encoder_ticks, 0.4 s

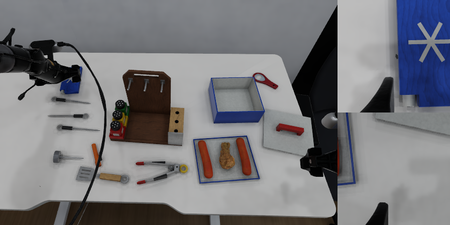R joints -21 69 -22 17 30 -33, 204 -352 155, 33 0 -94, -1 -100 0, 87. L joints 5 131 -81 9 13 -11, 522 350 64, 51 5 -86, 13 -99 2, 85. Camera 9 -10 634, 56 1 -83, 2 -100 0
1810,2828,1796,2241,2387,1667,87,2100,3533,1121,2149,2199,1925,85

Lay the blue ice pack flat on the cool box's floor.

1810,2828,1796,2241,2387,1667,88,2106,3532,1118,2159,2211,1928,86
